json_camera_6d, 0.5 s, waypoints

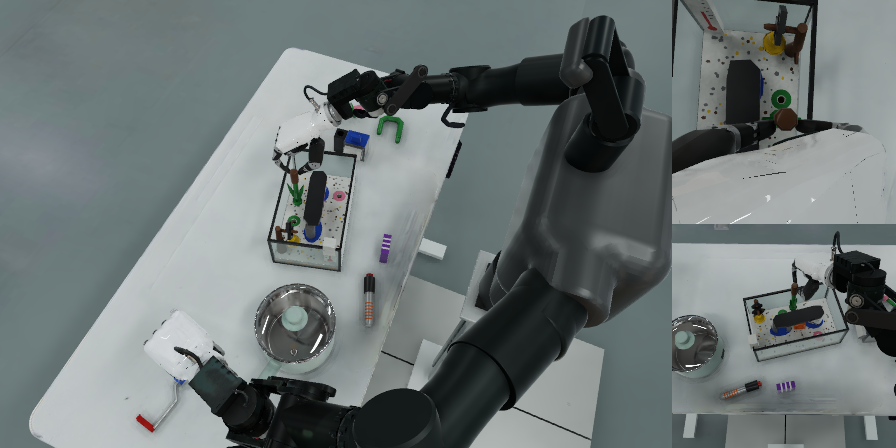R -89 -111 1033, -12 83 55, -99 -13 -2, 16, tips -30 105 191, -31 157 203, -32 117 142, -51 122 141, -69 129 139. L -240 185 821, -10 9 99, -76 -65 -1, 45, tips 11 92 200, 12 165 210, 20 115 147, 38 118 146, 56 125 146. Camera 1002, 0 -51 -86
{"right": {"position": [-0.089, -0.111, 1.033], "rotation": [-0.051, 0.545, -0.837, -0.992, -0.128, -0.023], "gripper": 0.016, "thumb": [-0.030, 0.105, 0.191], "index": [-0.031, 0.157, 0.203], "middle": [-0.032, 0.117, 0.142], "ring": [-0.051, 0.122, 0.141], "little": [-0.069, 0.129, 0.139]}, "left": {"position": [-0.240, 0.185, 0.821], "rotation": [-0.643, 0.754, -0.134, -0.760, -0.650, -0.011], "gripper": 0.045, "thumb": [0.011, 0.092, 0.200], "index": [0.012, 0.165, 0.210], "middle": [0.020, 0.115, 0.147], "ring": [0.038, 0.118, 0.146], "little": [0.056, 0.125, 0.146]}}

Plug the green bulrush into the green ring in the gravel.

{"right": {"position": [-0.091, -0.105, 1.034], "rotation": [-0.051, 0.540, -0.840, -0.992, -0.124, -0.019], "gripper": 0.000, "thumb": [-0.030, 0.104, 0.191], "index": [-0.031, 0.156, 0.203], "middle": [-0.032, 0.117, 0.142], "ring": [-0.051, 0.122, 0.141], "little": [-0.069, 0.129, 0.139]}, "left": {"position": [-0.240, 0.185, 0.821], "rotation": [-0.643, 0.754, -0.134, -0.760, -0.650, -0.010], "gripper": 0.049, "thumb": [0.011, 0.092, 0.200], "index": [0.012, 0.165, 0.210], "middle": [0.020, 0.115, 0.147], "ring": [0.038, 0.118, 0.146], "little": [0.056, 0.125, 0.146]}}
